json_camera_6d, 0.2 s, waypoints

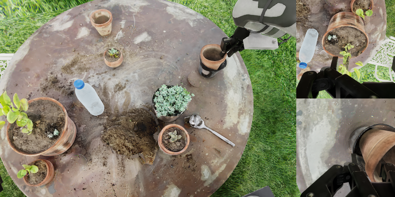R 343 -196 880, -22 44 87, -96 5 -27, 35. L -354 183 413, -16 -5 99, -93 33 -13, 89. Camera 841, 0 -42 -91
{"right": {"position": [0.343, -0.196, 0.880], "rotation": [0.167, 0.895, -0.413, -0.960, 0.053, -0.273], "gripper": 0.035}, "left": {"position": [-0.354, 0.183, 0.413], "rotation": [0.320, 0.943, 0.095, -0.934, 0.331, -0.132], "gripper": 0.089}}

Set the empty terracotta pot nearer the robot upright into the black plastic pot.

{"right": {"position": [0.345, -0.198, 0.882], "rotation": [0.169, 0.895, -0.413, -0.960, 0.053, -0.276], "gripper": 0.034}, "left": {"position": [-0.354, 0.183, 0.413], "rotation": [0.320, 0.943, 0.095, -0.934, 0.331, -0.133], "gripper": 0.089}}
